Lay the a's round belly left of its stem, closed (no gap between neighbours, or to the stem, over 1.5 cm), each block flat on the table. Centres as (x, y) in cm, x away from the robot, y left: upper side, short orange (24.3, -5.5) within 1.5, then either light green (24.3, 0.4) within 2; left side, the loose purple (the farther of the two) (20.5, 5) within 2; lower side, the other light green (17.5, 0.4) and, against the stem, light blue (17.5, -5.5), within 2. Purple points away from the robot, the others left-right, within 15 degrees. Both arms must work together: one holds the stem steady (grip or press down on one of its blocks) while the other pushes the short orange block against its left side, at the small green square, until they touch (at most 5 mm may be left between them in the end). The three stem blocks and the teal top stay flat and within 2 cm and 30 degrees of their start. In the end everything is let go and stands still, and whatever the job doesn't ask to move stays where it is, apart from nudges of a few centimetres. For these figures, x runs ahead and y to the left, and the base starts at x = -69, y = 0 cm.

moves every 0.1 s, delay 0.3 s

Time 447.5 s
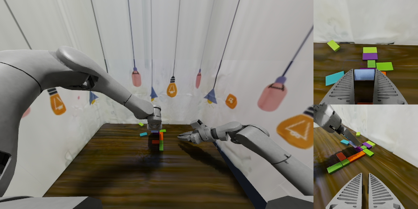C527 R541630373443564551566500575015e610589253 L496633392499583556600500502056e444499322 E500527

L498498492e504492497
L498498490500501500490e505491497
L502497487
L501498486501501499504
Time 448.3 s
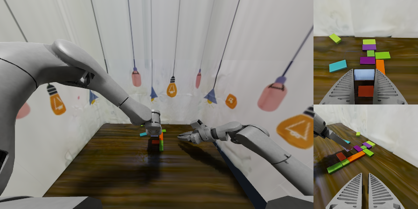C527 R541630373443564551566500575015e610589253 L495633382500582557600499501056e445495321 E500527

L501499492
L501500488
L500501486500502500490
L499501486
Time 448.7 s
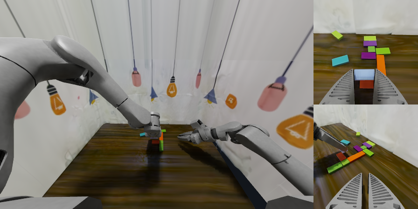C527 R541630373443564551566500575015e610589253 L494633378499582557600500501056e446494320 E500527

L499501487501501500504
L499501487e509498499
L500502486e511497499
L502500490500501500490
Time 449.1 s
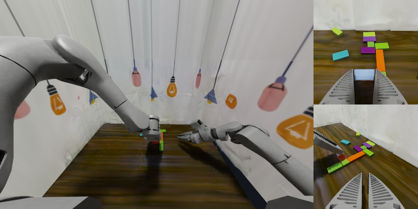C527 R541630373443564551566500575015e610589253 L494633372501582557600500500056e447494320 E500527

L501501491
L500502491500501500504
L500502491
L500502492500501500490
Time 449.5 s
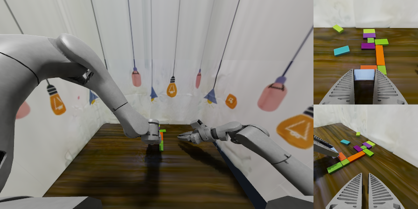C527 R541630373443564551566500575015e610589253 L494634367500582557600500499056e449494320 E500527

L500502493
L500502493500500500504e509499499
L500502494e510499499
L501501495
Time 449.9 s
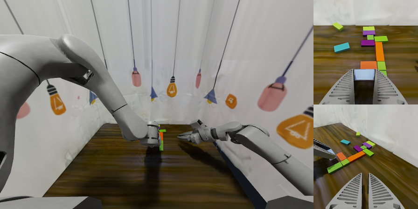C527 R541630373443564551566500575015e610589253 L494635364501582557600500499056e450494320 E500527

L500501495501501500490
L500501495
L501501495500501500504
L501501496
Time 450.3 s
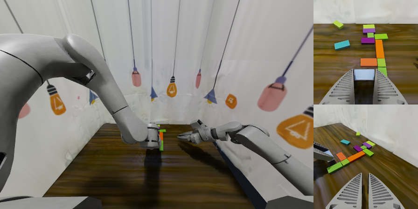C527 R541630373443564551566500575015e610589253 L494636361501582557600500499056e452494320 E500527

L500501496
L500501495500500500490
L500501495
L500501496501500500504
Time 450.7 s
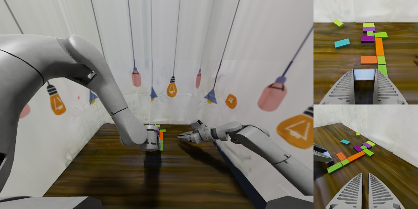C527 R541630373443564551566500575015e610589253 L494636360501582557600500498056e453495320 E500527

L501501496
L500502495
L500501496500501500490
hold
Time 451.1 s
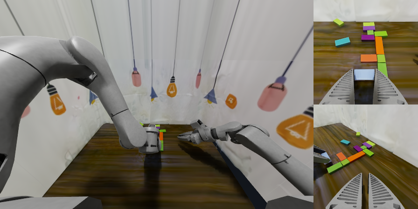C527 R541630373443564551566500575015e610589253 L494637358501582557600500499056e454495320 E500527

L501499500500501500504
hold
hold
L501500500500500500490
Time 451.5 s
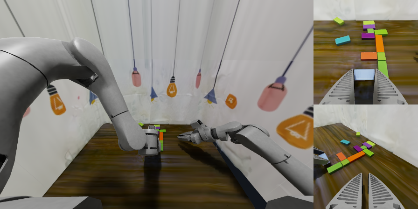C527 R541630373443564551566500575015e610589253 L494637357501582557600500498056e455496321 E500527

L501502500
L501504500500500500504
L501506500
L500506501
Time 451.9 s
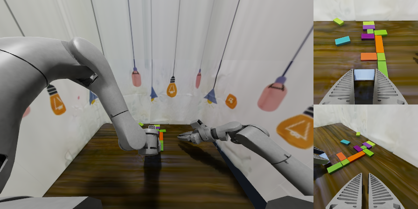C527 R541630373443564551566500575015e610589253 L494637357501582557600500498056e455496321 E500527

L501505501500500499490
L501504501
L500504501500500500504e506502500
L500504501e507502500
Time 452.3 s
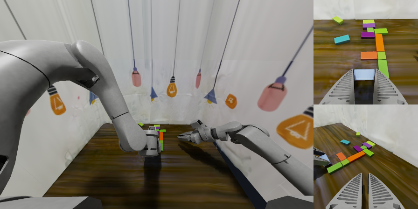C527 R541630373443564551566500575015e610589253 L494639357501582557600500498056e456497321 E500527

L500504501
L500504501501500500490
L499504501
L501504501500500500504
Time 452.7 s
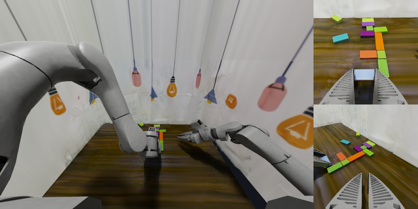C527 R541630373443564551566500575015e610589253 L494641357502583556600500497056e457498321 E500527

L501504501
L501503500
L501502498500500500490
L500502498
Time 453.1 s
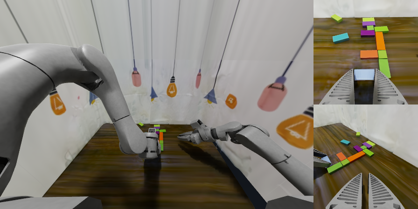C527 R541630373443564551566500575015e610589253 L494642357501582557600500497056e458500322 E500527

L500502498500500500504
L500502498
L499502498
L499502498499500500490
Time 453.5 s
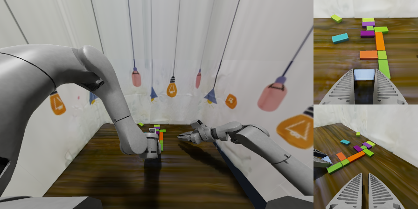C527 R541630373443564551566500575015e610589253 L494642358501582557600500497056e458500322 E500527

L499502498
L499502498499500500504
L499502497
L499502497
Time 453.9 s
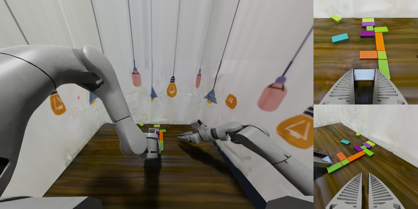C527 R541630373443564551566500575015e610589253 L494642358502582557600500498056e458500322 E500527

L499502498500500500490
L499502498
L499502497499500501504
L499502497
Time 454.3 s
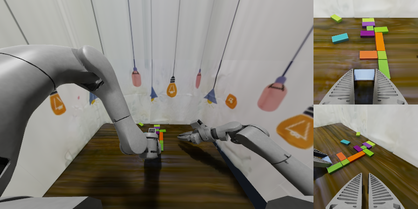C527 R541630373443564551566500575015e610589253 L494642358502582557600499498056e458500322 E500527

L499502498
L499502498499500500490
L499502497
L499502497500500500504
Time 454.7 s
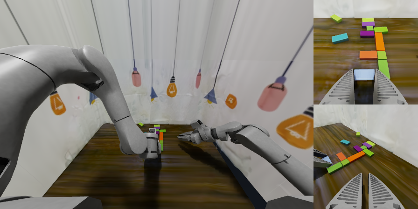C527 R541630373443564551566500575015e610589253 L495642358502582557600500497056e458500322 E500527

L499502497
L499502498
L499502498499500501490
L499502498
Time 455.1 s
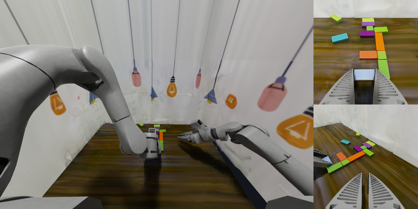C527 R541630373443564551566500575015e610589253 L495642358502582558600499498056e458500322 E500527

L499502498499500500504
L498502498
L498502498
L499502498500500501490
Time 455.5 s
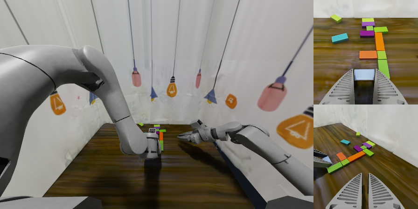C527 R541630373443564551566500575015e610589253 L495642358502582557600499498056e458500322 E500527

L499502498
L498502498499500501504
L498502498
L498502498
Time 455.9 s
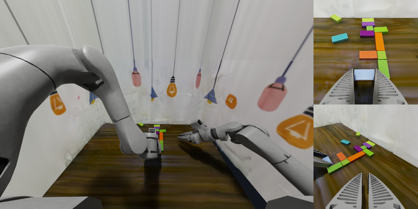C527 R541630373443564551566500575015e610589253 L495642358502582558600500498056e458500322 E500527

L498502498500500500490
L498502498
L498502498499500500504
L498502498
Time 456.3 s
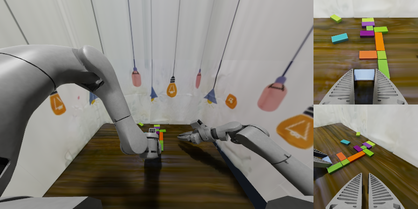C527 R541630373443564551566500575015e610589253 L495642358502582557600500497056e458500322 E500527

L498502498
L498502498500500501490
L498502498
L498502498500500500504
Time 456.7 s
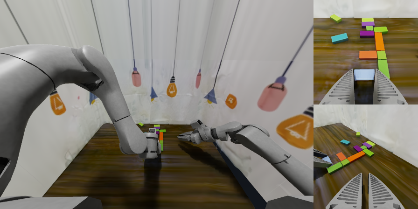C527 R541630373443564551566500575015e610589253 L495642358502582557600499497056e458500322 E500527

L498502498
L498502498
L498502498499499501490
L498502498
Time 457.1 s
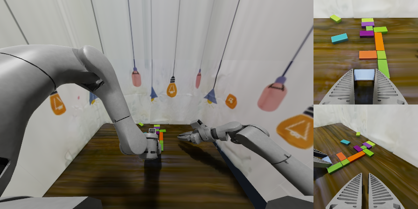C527 R541630373443564551566500575015e610589253 L495642358502582558600499497056e458500322 E500527

L498502498499500500504
L498502498
L498502498
L498502498
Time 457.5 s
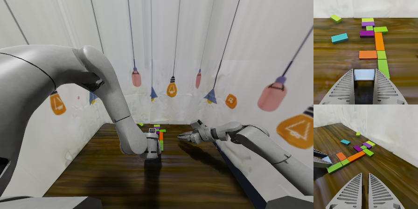C527 R541630373443564551566500575015e610589253 L495642358502582557600499497056e458500322 E500527

L498502498499500501490
L498502498500500501514
L498502498500500501513
L498502498500499500509
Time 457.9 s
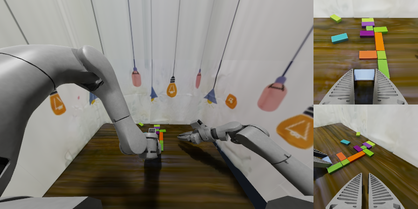C527 R541630373443564551566500575015e610589253 L495642358502582557600499497056e458500322 E500527

hold
hold
hold
L500494501
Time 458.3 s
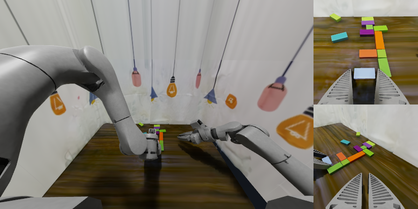C527 R541630373443564551566500575015e610589253 L494643357502582557600500497067e458500322 E500527

L500488500
L501484501
L500488500
L497492506500502500500
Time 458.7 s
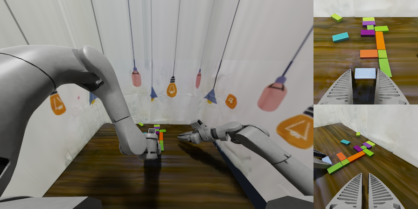C527 R541630373443564551566500575015e610589253 L494641357502582557600499498067e457499321 E500527

L495495510499503501500
L495494514500504500500
L496494515500504499500
L496496515500504499500
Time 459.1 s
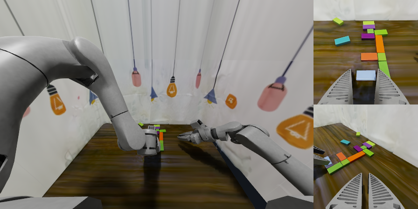C527 R541630373443564551566500575015e610589253 L493638358502582557600500496067e454495320 E500527

L496497515501504500500
L495498515501505500500
L496499514500505500500e485497498
L496498515500504500500e484497498
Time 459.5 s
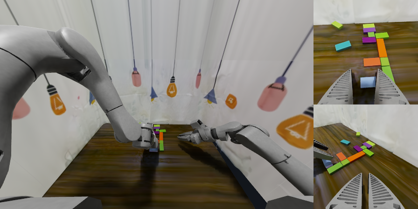C527 R541630373443564551566500575015e610589253 L490636364505582557600500491067e450491319 E500527

L494499515500503499500
L495499515500504499500
L496499512500504500500
L496499512501504500500
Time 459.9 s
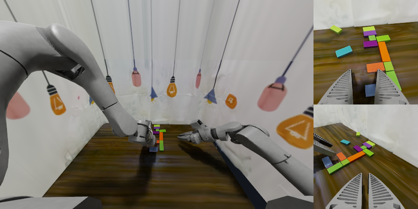C527 R541630373443564551566500575015e610589253 L488636369508582556599500486067e446490318 E500527

L496499513501504500500
L495499514500504500500
L495498515500505499500e484500498
L495498515500504499500e482501498
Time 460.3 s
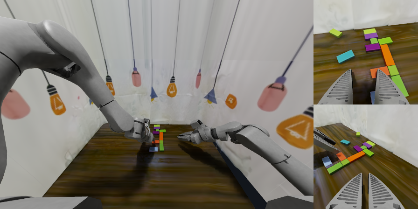C527 R541630373443564551566500575015e610589253 L485637373510582556598500482067e443489317 E500527

L493500514500503500500
L494500513500504500500
L495500511500504500500
L496499512500504500500e485503498
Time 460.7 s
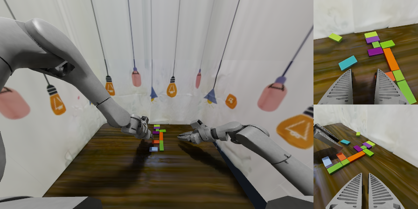C527 R541630373443564551566500575015e610589253 L483636380514582555597500476067e438489317 E500527

L496499513500504500500e482504499
L493501513500503500500
L494501513500504500500
L493501512499504500500
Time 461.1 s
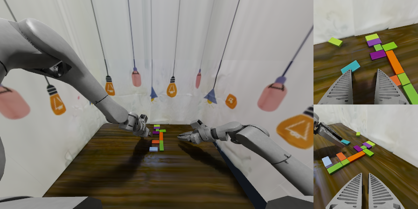C527 R541630373443564551566500575015e610589253 L481636384516582555596500471067e436489316 E500527

L493500513499504500500e485505498
L494499514500504500500e482507498
L493501510500503499500
L494502510500504499500
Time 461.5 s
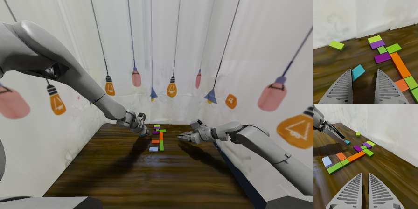C527 R541630373443564551566500575015e610589253 L478636390519582554594500466067e432490316 E500527

L494501512500504500500
L493501513500504501500
L494501512499504501500e488508499
L494502512499504500500e485510499
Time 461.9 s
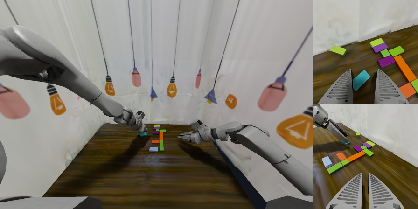C527 R541630373443564551566500575015e610589253 L476636394522582553593499462067e428492315 E500527

L490503511499503499500
L491503511500504500500
L493501510500504501500
L494502510499504501500
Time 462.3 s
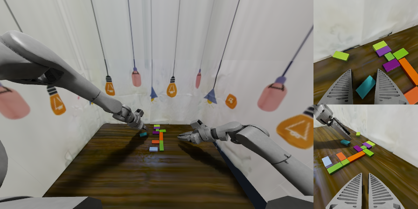C527 R541630373443564551566500575015e610589253 L473636400525582552590499457067e425494316 E500527

L494502511499504500500e493508501
L493502512500504500500e491510501
L491503510499503500500
L492503511499504500500
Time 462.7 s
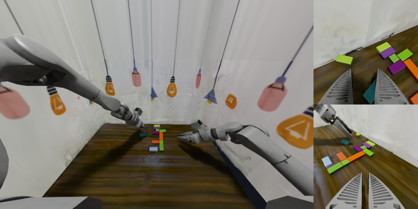C527 R541630373443564551566500575015e610589253 L471635405528582550588500452067e425496316 E500527

L494501513500504500500
L494501512500504500500
L495502509500504501500
L495503508500503501500
